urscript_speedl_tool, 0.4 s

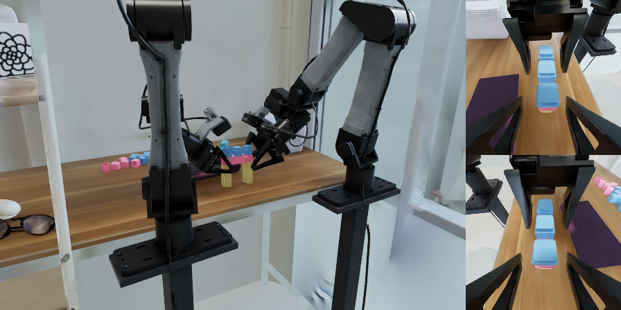R 43 310 858, -74 57 -36, -42 2 91, 66. L -24 310 836, 76 57 32, 39 0 -92, 66. Camera 370, 0 32 95, 100 0 0

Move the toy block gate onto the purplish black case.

speedl(in_tool([0.000, -0.001, 0.001, 0.00, 0.00, 0.00]), a=5) # right
rq_move(87) # right
speedl(in_tool([0.000, -0.001, 0.000, 0.01, 0.00, 0.00]), a=5) # left
rq_move(86) # left
